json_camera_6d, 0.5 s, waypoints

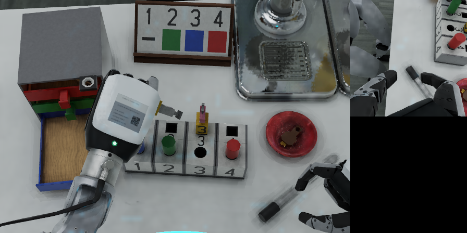R 204 135 733, -67 32 66, -5 -92 40, 35, tips 11 107 170, 8 163 177, -1 112 105, -22 117 102, -41 128 102. L -58 -24 770, 14 -11 98, 38 -91 -15, 26, tips 13 113 162, 20 161 176, 17 111 102, 38 117 97, 57 126 94. Camera 843, -3 -48 -88
{"right": {"position": [0.204, 0.135, 0.733], "rotation": [-0.737, -0.239, -0.632, -0.046, -0.916, 0.399], "gripper": 0.035, "thumb": [0.011, 0.107, 0.170], "index": [0.008, 0.163, 0.177], "middle": [-0.001, 0.112, 0.105], "ring": [-0.022, 0.117, 0.102], "little": [-0.041, 0.128, 0.102]}, "left": {"position": [-0.058, -0.024, 0.770], "rotation": [-0.914, -0.396, 0.092, 0.380, -0.912, -0.154], "gripper": 0.026, "thumb": [0.013, 0.113, 0.162], "index": [0.020, 0.161, 0.176], "middle": [0.017, 0.111, 0.102], "ring": [0.038, 0.117, 0.097], "little": [0.057, 0.126, 0.094]}}

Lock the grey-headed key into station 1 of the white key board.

{"right": {"position": [0.204, 0.135, 0.733], "rotation": [-0.737, -0.239, -0.632, -0.046, -0.916, 0.399], "gripper": 0.037, "thumb": [0.011, 0.108, 0.170], "index": [0.008, 0.162, 0.177], "middle": [-0.001, 0.112, 0.105], "ring": [-0.022, 0.117, 0.102], "little": [-0.041, 0.128, 0.102]}, "left": {"position": [-0.059, -0.038, 0.782], "rotation": [-0.786, -0.618, -0.016, 0.608, -0.768, -0.201], "gripper": 0.000, "thumb": [0.013, 0.112, 0.162], "index": [0.020, 0.161, 0.176], "middle": [0.017, 0.111, 0.102], "ring": [0.038, 0.117, 0.097], "little": [0.057, 0.126, 0.093]}}
